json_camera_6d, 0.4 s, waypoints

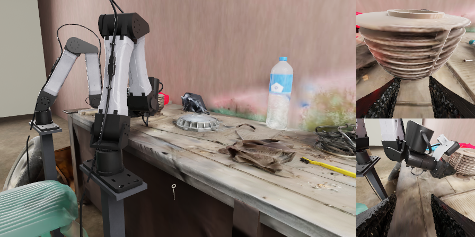R -201 -35 1007, -58 5 82, 80 -15 58, 58. L -188 -38 1261, 71 14 69, 68 16 -72, 49. Camera 292, 1 -97 -23
{"right": {"position": [-0.201, -0.035, 1.007], "rotation": [-0.151, -0.987, -0.048, 0.802, -0.151, 0.577], "gripper": 0.058}, "left": {"position": [-0.188, -0.038, 1.261], "rotation": [0.209, -0.978, -0.021, 0.675, 0.160, -0.720], "gripper": 0.049}}

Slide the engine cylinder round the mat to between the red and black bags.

{"right": {"position": [-0.201, -0.035, 1.007], "rotation": [-0.151, -0.987, -0.048, 0.802, -0.151, 0.577], "gripper": 0.057}, "left": {"position": [-0.183, -0.044, 1.261], "rotation": [0.182, -0.983, -0.034, 0.700, 0.154, -0.697], "gripper": 0.049}}
